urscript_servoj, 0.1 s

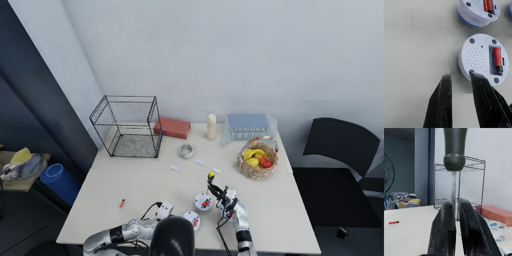R joints -29 -34 8 16 56 -19 57, 338 -108 187, 49 77 40, 84 -54 2, 4. L joints -46 75 -43 -46 -112 30 43, 234 47 87, 52 -50 -69, -51 -83 21, 17. Camera -83 -61 1000, 69 4 -72, 3 -100 -3
servoj([-0.5064, -0.5949, 0.1407, 0.2855, 0.9756, -0.3232, 0.9863]) # right
rq_move(241) # right
servoj([-0.8017, 1.3027, -0.7512, -0.8092, -1.9546, 0.5206, 0.7480]) # left
rq_move(202) # left

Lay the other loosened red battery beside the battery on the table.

rq_move(255) # right
servoj([-0.8049, 1.2880, -0.7581, -0.8085, -1.9565, 0.5203, 0.7517]) # left
rq_move(204) # left
